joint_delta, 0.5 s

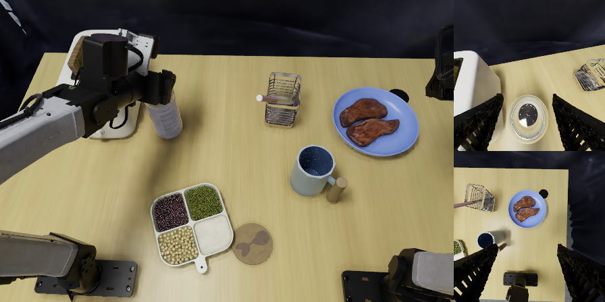R joints -13 78 98 -85 -6 -13, 275 -354 302, 42 2 -91, 1 -100 -2, 94. L joints -16 79 51 -5 -1 0, 400 193 188, 80 -23 -56, -28 -96 0, 78. Camera -88 2 713, 50 4 -87, 5 -100 -2

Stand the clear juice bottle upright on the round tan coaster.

L500500499500500500458
